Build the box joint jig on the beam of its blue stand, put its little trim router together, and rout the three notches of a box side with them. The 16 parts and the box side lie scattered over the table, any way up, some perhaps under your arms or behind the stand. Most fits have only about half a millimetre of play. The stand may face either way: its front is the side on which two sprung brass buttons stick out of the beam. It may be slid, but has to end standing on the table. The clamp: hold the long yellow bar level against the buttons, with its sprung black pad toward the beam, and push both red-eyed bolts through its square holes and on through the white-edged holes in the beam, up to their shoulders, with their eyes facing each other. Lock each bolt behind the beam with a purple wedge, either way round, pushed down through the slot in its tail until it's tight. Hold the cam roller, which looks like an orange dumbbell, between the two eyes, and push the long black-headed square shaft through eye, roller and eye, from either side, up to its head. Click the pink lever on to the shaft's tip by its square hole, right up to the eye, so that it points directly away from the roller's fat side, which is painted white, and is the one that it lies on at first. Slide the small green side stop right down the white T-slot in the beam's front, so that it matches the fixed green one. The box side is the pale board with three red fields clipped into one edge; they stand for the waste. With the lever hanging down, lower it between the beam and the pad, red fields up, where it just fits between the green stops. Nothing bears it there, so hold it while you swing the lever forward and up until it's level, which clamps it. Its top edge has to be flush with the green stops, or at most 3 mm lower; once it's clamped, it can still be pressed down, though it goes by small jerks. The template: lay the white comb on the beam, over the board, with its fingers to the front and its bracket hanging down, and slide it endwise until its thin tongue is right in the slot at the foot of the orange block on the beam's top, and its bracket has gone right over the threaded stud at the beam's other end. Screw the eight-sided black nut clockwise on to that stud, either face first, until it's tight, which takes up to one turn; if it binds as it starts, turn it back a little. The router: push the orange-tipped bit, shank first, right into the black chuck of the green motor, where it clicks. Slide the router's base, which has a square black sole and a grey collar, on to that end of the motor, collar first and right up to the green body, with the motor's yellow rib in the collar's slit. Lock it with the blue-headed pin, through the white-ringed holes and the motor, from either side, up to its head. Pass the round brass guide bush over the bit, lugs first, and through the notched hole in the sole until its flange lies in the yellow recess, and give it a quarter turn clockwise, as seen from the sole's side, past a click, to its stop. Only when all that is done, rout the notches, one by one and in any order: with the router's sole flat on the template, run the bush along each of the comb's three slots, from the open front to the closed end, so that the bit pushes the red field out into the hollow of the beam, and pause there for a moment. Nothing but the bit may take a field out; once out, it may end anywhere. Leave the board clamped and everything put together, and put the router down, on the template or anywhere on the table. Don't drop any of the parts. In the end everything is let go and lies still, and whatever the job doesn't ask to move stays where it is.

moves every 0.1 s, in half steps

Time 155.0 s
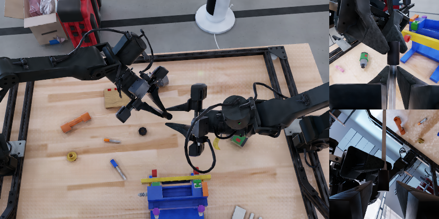C564 R498674332406526523498562421035 L497681336572547449435520427010

hold
hold
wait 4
R500502500500500500465
R500500500502500500465
R500500500502500500478
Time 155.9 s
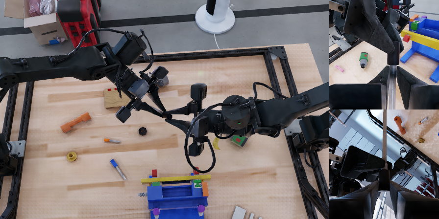C564 R498674332406526523498562421016 L497681336572547449435520427010

R500500500500500500485
R500502500500500498485
R500502498500500500485
hold
hold
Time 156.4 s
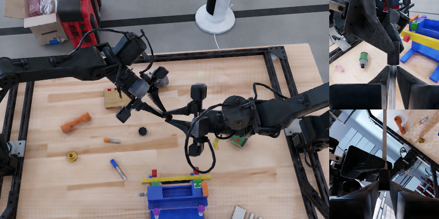C564 R498674332406525523498562422016 L497682336572547449435520427010

hold
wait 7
L498500502500500502528
L498498500500502500528
L500498500500500500522
L500502498500500500505
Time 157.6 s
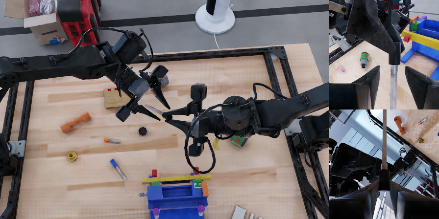C564 R498675332406526523498562422016 L497681337572547449435520427036

hold
hold
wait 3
L487492511
L472484518
L457496529495492514500
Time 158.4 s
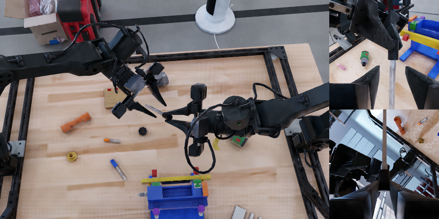C564 R498675332406526523498562422016 L495680338572547449435519427036

L449510534492482527500
L445536535486470545500
L443558533483462557500
L440568527483456561500
L434566523485456561500
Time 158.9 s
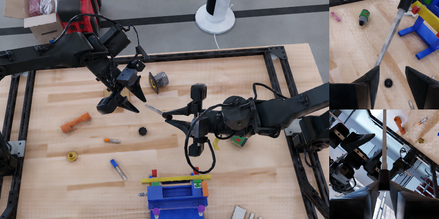C564 R498675332406526523498562422016 L479691347559571461459485410036

L428562520489456561500
L420558519489456563500
L412552519493454564500
L406546514495454562500
L399538512499456562500
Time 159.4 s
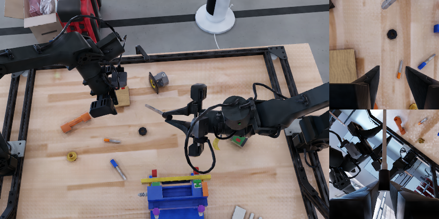C564 R498675332406526523498562422016 L457703351526593474510470405036

L395530509501456564500
L389520509505456565500
L387514507509458565500
L399520504509468555500
L416526501510476545500
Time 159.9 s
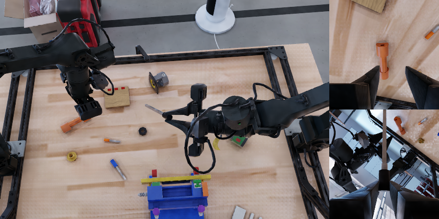C564 R498675332406526523498562422016 L431707353483597482551493414036

L452538498506486525500
L478544496501496508500
L496528496
L500510498
hold
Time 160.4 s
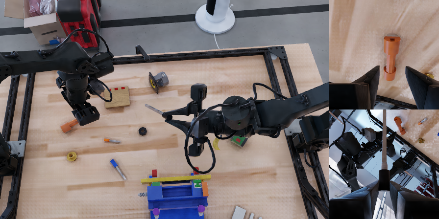C564 R498675332406526523498562422016 L426714353477596483554498416036

hold
hold
L498508498
L496514498
L494522496504502500500
L495530494
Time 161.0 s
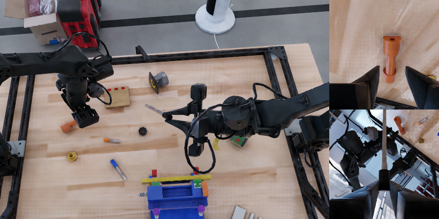C564 R498675332406526523498562422016 L426717352477596484553499415036

L496534496
L494534498
L494528498
L498520498
L500510498
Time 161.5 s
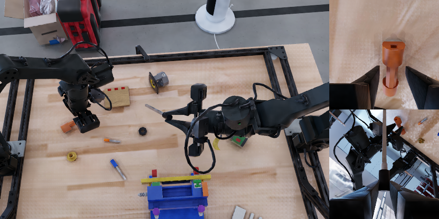C564 R498675332406526523498562422015 L425723351478596485553499415036

hold
hold
hold
hold
L500500502500500500464
L498500500500500500464
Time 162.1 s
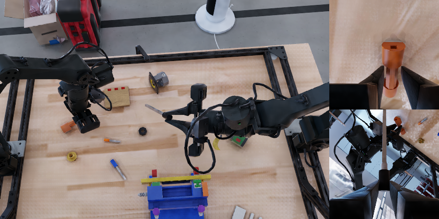C564 R498675332406526523498562422015 L425724351477596485553499415020

L500500500500500500477
L498500500500500500486
L500500500500500500486
L500500498500500500486
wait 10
L500482502
L500466500
L512444501498512496490
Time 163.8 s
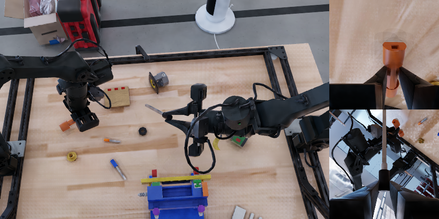C564 R498675332406526523498562422015 L425719351478596485553499415016

L520432498497524494490
L541436491495546488490
L555448489493562483490
L560454483494570481490
L560458483493570483490
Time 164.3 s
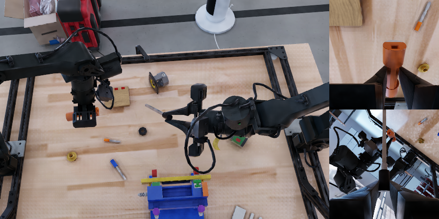C564 R498675332406526523498562422015 L435706350483598489515492401016

L556460477495570484490
L558460475495570484490
L557460471495570484490
L553458470495570484490
L549458466497572484490
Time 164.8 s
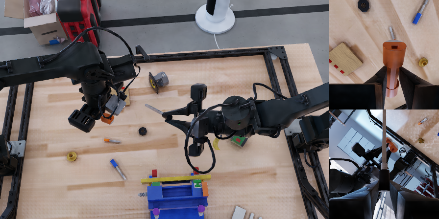C564 R498675332406526523498562422015 L451695343493599493449490415016

L549460464497572484490
L549464462499570484490
L548466460499570484490
L547470462501570486490
L548472460501572486490
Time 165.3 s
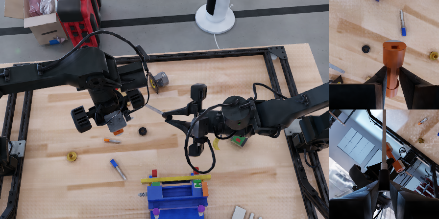C564 R498675332406526523498562422015 L463686333502600493408499461016

L547476462501570484490
L547480462501570484490
L550486460503570484490
L552488460503572484490
L554492460505570482490
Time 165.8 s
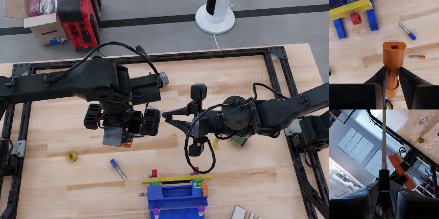C564 R498675332406526523498562422015 L476682323510599491403512522016

L554498460505570482490
L555504463505570482490
L558508461507570483490
L558512461510570481490
L556512461510570481490
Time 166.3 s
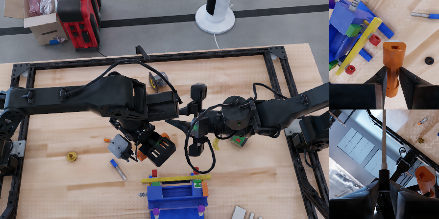C564 R498675332406526523498562422015 L488684314518598488431521570016

L554512456510570481490
L552512454510568481490
L546512460509560483490
L539510463509550485490
L526508472507536489490
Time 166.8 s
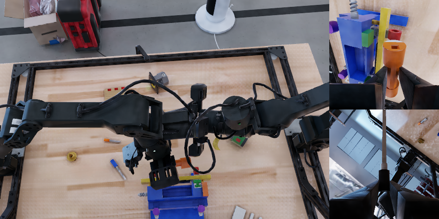C564 R498675332406526523498562422016 L500687302525595483485521597016

L520504480505526490490
L509502491502514496490
L504500496
hold
hold
